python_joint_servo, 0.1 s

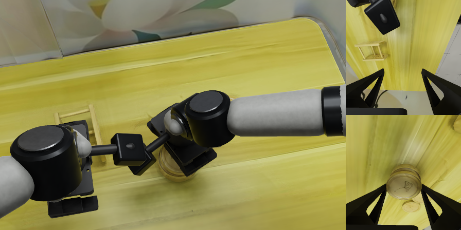R joints -52 21 -82 -95 -19 44 -62, 389 13 49, 0 0 -100, 90 43 0, 78. L joints -55 73 -74 -140 -8 58 -57, 317 194 173, 4 3 -100, -100 -2 -4, 89. Camera 30 92 868, 47 -8 -88, -17 -98 0
right.servo_j([-0.907, 0.360, -1.433, -1.655, -0.325, 0.769, -1.080])
right.gripper.move(0.078)
left.servo_j([-0.955, 1.276, -1.295, -2.448, -0.132, 1.014, -0.994])
left.gripper.move(0.089)

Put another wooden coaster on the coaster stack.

right.servo_j([-0.889, 0.341, -1.433, -1.632, -0.337, 0.767, -1.069])
right.gripper.move(0.061)
